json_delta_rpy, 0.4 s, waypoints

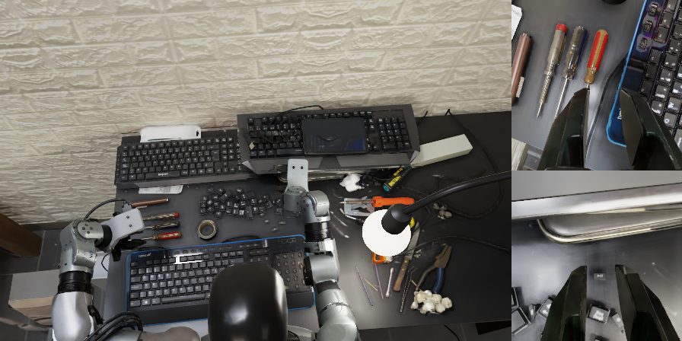R 421 -106 31, 57 -8 -82, -12 -99 1, 20. L 276 276 97, 25 -48 -84, -94 -34 -8, 22. Camera -49 -10 1014, 48 1 -88, -2 -100 -2

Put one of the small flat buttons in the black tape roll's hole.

{"right": {"position": {"x": -1.8, "y": 1.8, "z": -25.5}, "rotation": {"roll": -0.1, "pitch": -0.1, "yaw": 0.1}, "grip": 0.23}, "left": {"position": {"x": -0.1, "y": 0.3, "z": -0.1}, "grip": 0.26}}
